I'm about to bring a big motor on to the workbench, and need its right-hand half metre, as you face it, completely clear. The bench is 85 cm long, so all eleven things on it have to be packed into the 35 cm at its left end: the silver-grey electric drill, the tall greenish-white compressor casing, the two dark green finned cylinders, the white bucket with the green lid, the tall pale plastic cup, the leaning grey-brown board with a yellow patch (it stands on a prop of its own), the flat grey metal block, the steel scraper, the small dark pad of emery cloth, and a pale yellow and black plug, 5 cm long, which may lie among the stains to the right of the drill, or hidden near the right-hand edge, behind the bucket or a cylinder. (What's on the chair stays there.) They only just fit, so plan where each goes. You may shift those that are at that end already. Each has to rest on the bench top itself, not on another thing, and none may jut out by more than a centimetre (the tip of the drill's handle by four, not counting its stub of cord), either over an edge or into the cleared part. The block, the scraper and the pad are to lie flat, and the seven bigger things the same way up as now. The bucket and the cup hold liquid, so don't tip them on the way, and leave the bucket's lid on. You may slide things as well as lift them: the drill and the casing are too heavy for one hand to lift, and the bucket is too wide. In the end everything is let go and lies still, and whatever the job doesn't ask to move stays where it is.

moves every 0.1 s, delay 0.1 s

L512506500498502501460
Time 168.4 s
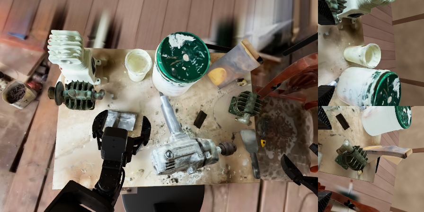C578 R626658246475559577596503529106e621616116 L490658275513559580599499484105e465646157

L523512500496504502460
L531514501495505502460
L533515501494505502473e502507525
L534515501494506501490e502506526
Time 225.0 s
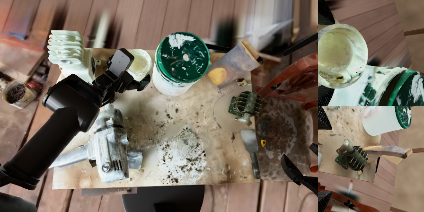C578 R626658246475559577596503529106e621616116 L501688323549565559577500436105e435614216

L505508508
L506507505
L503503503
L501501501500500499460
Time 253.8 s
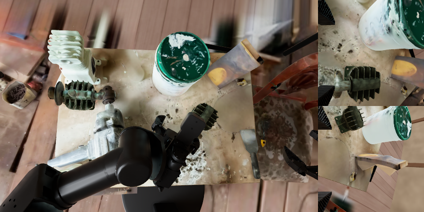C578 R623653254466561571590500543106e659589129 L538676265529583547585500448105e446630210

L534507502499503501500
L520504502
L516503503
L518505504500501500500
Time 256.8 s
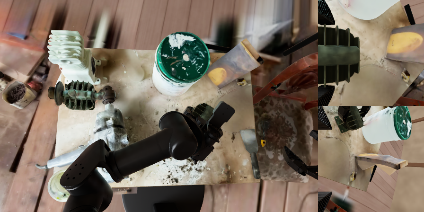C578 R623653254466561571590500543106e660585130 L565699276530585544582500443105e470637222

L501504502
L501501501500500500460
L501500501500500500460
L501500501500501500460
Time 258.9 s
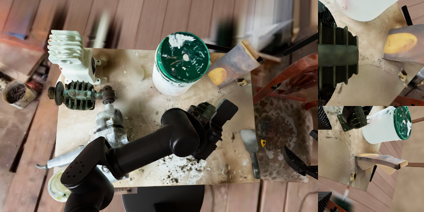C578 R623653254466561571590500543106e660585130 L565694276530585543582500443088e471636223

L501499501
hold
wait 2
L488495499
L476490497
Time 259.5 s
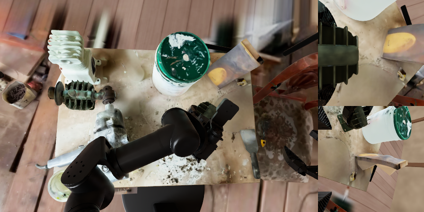C578 R623653254466561571590500543106e660585130 L564693276531585543582499443088e469635223

L468488497
L469488495
L469487494
L468487495
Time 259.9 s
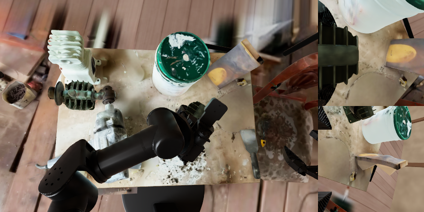C578 R623653255466561571590500543106e660585130 L551687275531585543582499443088e458632221

L467487496
L468487495
L468487495e476491485
L468488494e476491484
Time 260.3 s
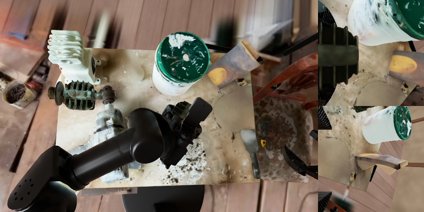C578 R623653255466561571590500543106e660585130 L538681274530585543582500443088e447627217

L468488495
L467487495
L467487495
L467488495
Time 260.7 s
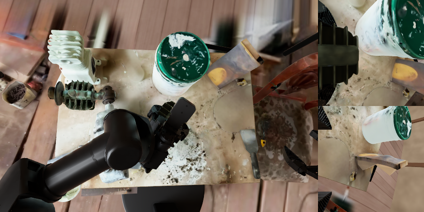C578 R623653255466561571590500543106e660585130 L525675273531585543582499443088e437621211

L467488495500498501490
L467488495
L467487495500498500490
L467487496500497500490
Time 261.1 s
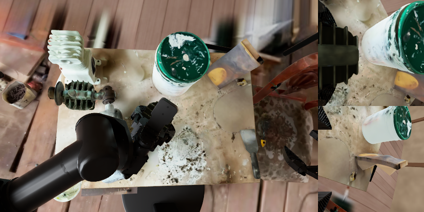C578 R623653255466561571590500543106e660585130 L513669271530585544583500444088e427611204

L466487496499496500490e481474478
L466488495499495500490
L465489496500494501490
L465489496500494501490
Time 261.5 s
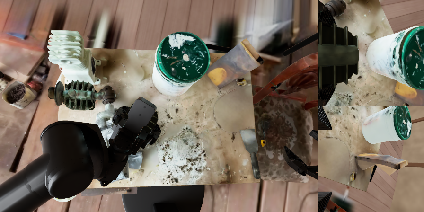C578 R623653255466561571590500543106e660585130 L499664270527584546587500450088e420597195

L465490495499494501490
L464491496499494501490
L463493496500494501490
L461495495500493501490
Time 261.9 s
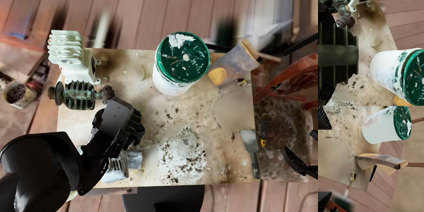C578 R623653255466561571590500543106e660585130 L487658269524584548590499457088e416576187

L460499494499493502490
L460501494499493502490
L460502496500493501490
L459504496500493501490
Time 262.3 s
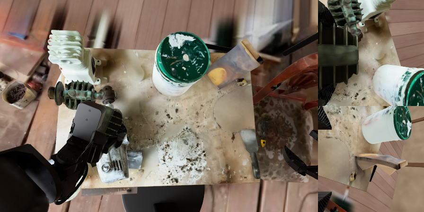C578 R623653255466561571590500543106e660585130 L473658267520584550594499465088e417558181

L459508496499493501490
L458509497500493501490
L460513497500493501490
L461516497500493501490
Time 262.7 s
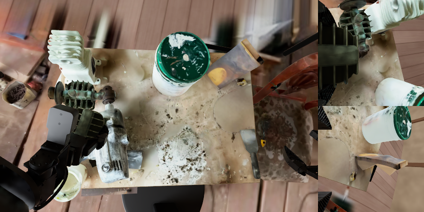C578 R623653255466561571590500543106e660585130 L459661265516585551596499473088e419552177

L464520497499493501490
L465523496499494502490
L468526495500495501490
L469527494499495500490
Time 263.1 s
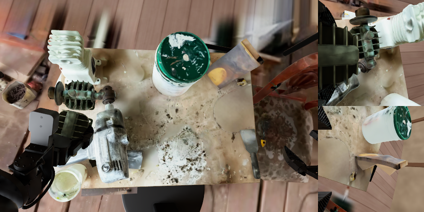C578 R623653255466561571590500543106e660585130 L448670265512584552598499479088e418554177

L468528494499494501490
L469527495499494502490
L471529495499495501490
L472530495500496501490
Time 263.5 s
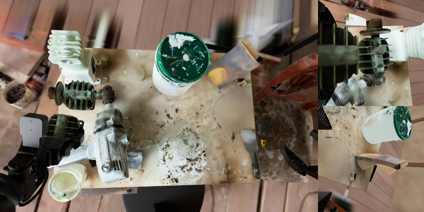C578 R623653255466561571590500543106e660585130 L438680264509585552599499486088e417561178

L478531495500497501490
L485530495
L489522496
L490517498
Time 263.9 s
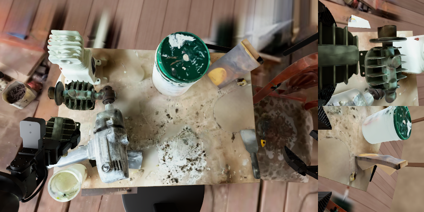C578 R623653255466561571590500543106e660585130 L434691263508585553599498488088e415568180

L492516499
L493515498
L492512497
L491507498
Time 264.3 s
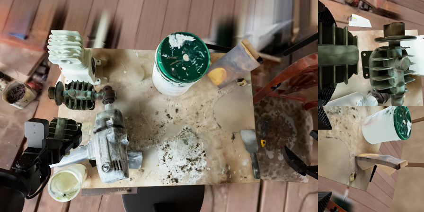C578 R623653255466561571590500543106e660585130 L434697263508584553599498488088e415573181

L492506498
L493506498
L493507497
L493507496
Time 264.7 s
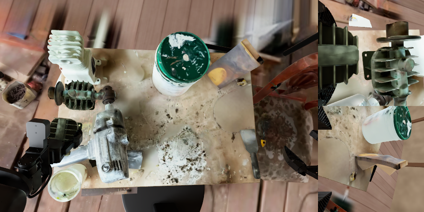C578 R623653255466561571590500543106e660585130 L434699263508584553599498488088e415575182

L492507495
L492506495
L492503496499499502518
L492503495499499502518
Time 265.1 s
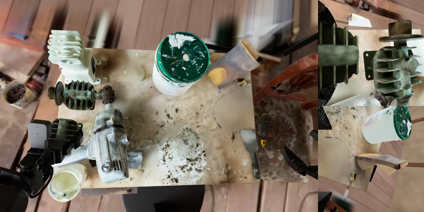C578 R623653255466561571590500543106e660585130 L434700263508584554599498488088e415576182

L493503495499499502516
L493505492498499501509
L494505491
L495504493
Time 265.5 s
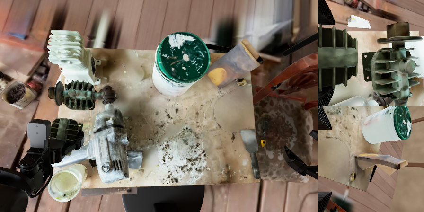C578 R623653255466561571590500543106e660585130 L433700263507584554599499489106e415576182

L497503496
L498502497
L499501498
hold
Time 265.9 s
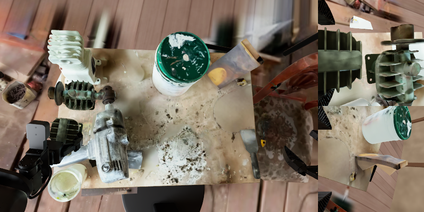C578 R623653255466561571590500543106e661585130 L432700262506585553599500489105e415575182

hold
hold
R492505507501498499460 L500486494
R484510514502495498460 L499473489
R485507512502495499462 L500477491
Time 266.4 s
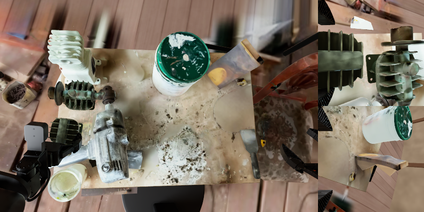C578 R620655257465561571589498546086e663586134 L432695259506585553599500489105e415570181

R487507511502495499477 L497476494502501500500
R486508513503494498493 L494469495503502500500
R483509514503494498500e517500530 L491464495
R483510514503494498500e516499532 L489465499503501500500
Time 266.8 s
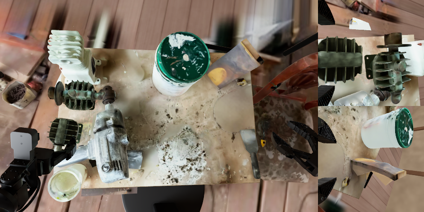C578 R615658263461559571585494552064e669588143 L429684256507584554599500488105e417558177

R483512512502493497500 L488465503504502499500
R484511513502494498500 L486467503504502499500
R483509514503494498500 L483467507505502500500
R484510514503494497500 L482469508505503500500
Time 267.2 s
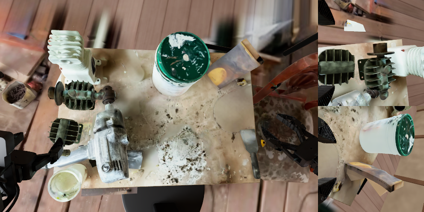C578 R608662268457558569580489559064e674588157 L424670258510581558599499484105e421548173

R483510513502494498500 L480469510505502500500
R483510514502494498500 L478469510505502500500
R484510514503494497500 L479469511506503500500
R484510513503493497500 L478469512506502500500
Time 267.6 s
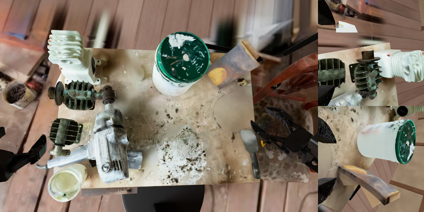C578 R601666274453557568574484565064e678587173 L416658261513576563598499480105e424543170

R481512516503492497500 L486482507503501500500
R478514520504491497500 L494493504
R476516520504490496500 L500498502
R477518518503491495500 L500498501
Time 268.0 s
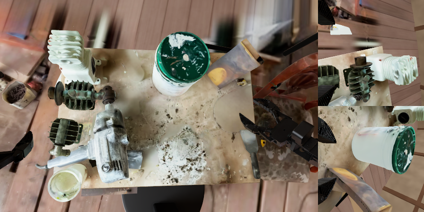C578 R592670282448555565565476572064e677583194 L413654263514575565598500479105e425542169

R476518518503491496500e484502547
R476517519504491496500e483508540
R476517519504491496500
R475517520504491497500
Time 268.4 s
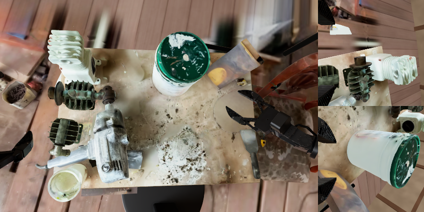C578 R583677290443555561554469578064e670583214 L413654263514575565598500479105e425542169

R476517521504491497500
R478519519503491496500
R478520518503492496500
R479521518504492497500
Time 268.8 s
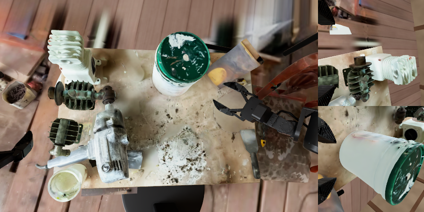C578 R573684299438555557542462582064e662587226 L413654263514575565598500479105e425542169

R488514510502495498500e488514510
R494517506501498499500e492515505
R494519506501498499500
R493521505501497499500
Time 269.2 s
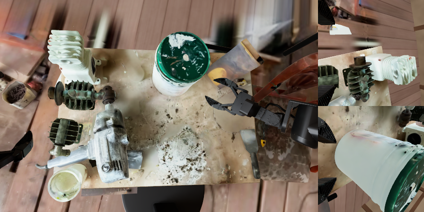C578 R569691303436554555537459584064e656593232 L413654263514575565598500479105e425542169

R496512503
R498510502
R497509503
R496510502
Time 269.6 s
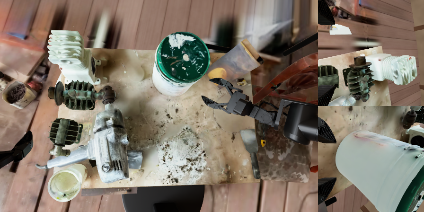C578 R568696304436554554535459584064e652597234 L413654263514575565598500479105e425542169

R497509501
R497507501
R498505502
R498504502
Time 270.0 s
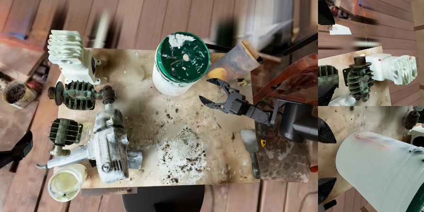C578 R566699305435554554535459584064e650599235 L413654263514575565598500479105e425542169

R498505502
R498505501
R499503500
hold
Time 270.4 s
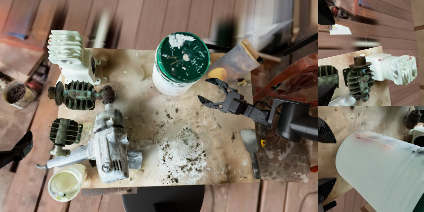C578 R566700305436554554535459584064e648600235 L413654263514575565598500479105e425542169

hold
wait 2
R492507507500499499500
R485513514
R480513517
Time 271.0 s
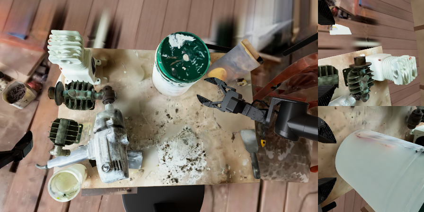C578 R563703308435555553534458584064e645602237 L413654263514575565598500479105e425542169

R481512516
R484506512
R487501507
R487497504
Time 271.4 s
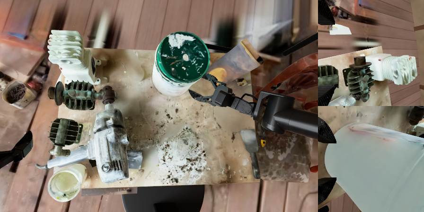C578 R558706313436555554535458584064e638606240 L413654263514575565598500479105e425542169

R483494501
R478493501
R474493502e492505502
R471493502e490506502
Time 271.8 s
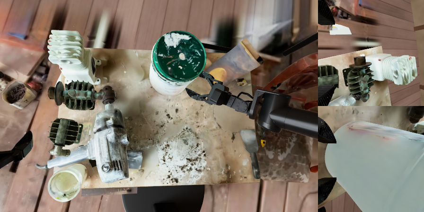C578 R552705315437556554534458584064e635607241 L413654263514575565598500479105e425542169

R472495501
R473496500
R474496501
R474496501
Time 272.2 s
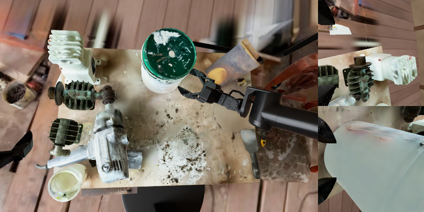C578 R544705316437555554535458584064e631609242 L413654263514575565598500479105e425542169

R473496501
R473496501
R473496500
R474496500
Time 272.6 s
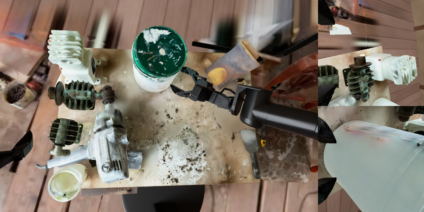C578 R536704318437555554535458584064e625610244 L413654263514575565598500479105e425542169

R474496500e487508500
R473496500e487509499
R473496500
R472496500
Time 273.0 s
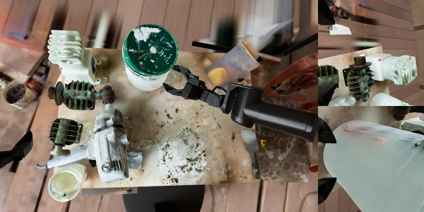C578 R528704319437555554535458584064e620612244 L413654263514575565598500479105e425542169

R473496500
R474496500
R474497500
R473497500
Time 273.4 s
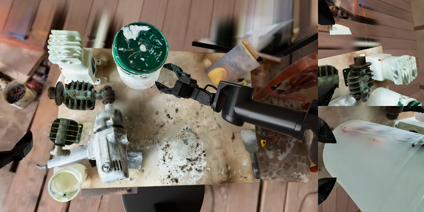C578 R520703321437555554535458584065e614614245 L413654263514575565598500479105e425542169

R473496499e484510496
R475496499e485510495
R476496499
R481497499
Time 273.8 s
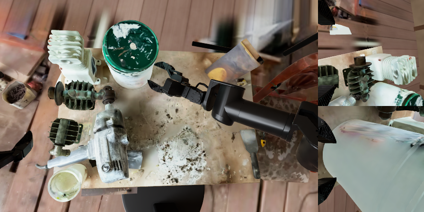C578 R512703322437555554535458584065e608616244 L413654263514575565598500479105e425542169

R484497498
R486498498
R486497498
R487497498
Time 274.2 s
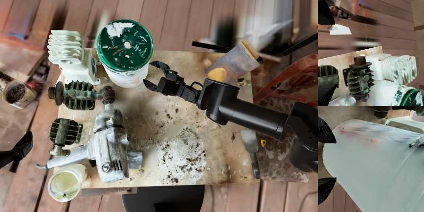C578 R508703323437555554535458584065e604617244 L413654263514575565598500479105e425542169

R489497497e496506496
R490497497e497507496
R489497497
R489497497
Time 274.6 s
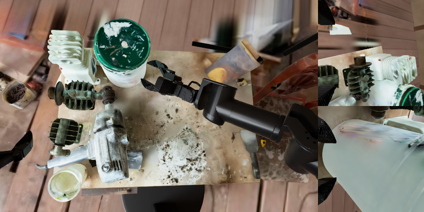C578 R506702323437555554535458584065e602619243 L413654263514575565598500479105e425542169

R490497497
R492497497
R492498497
R492498497
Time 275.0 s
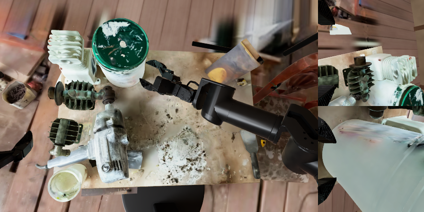C578 R505702323437555554535458584065e601619243 L413654263514575565598500479105e425542169

R493497497
R494497497
R494497497
R494497497
R494497497
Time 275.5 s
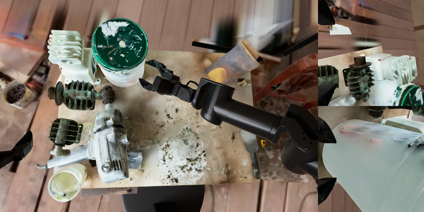C578 R505702323436555554535458584065e601619242 L413654263514575565598500479105e425542169

R495498497
R497498498
R498499499
hold
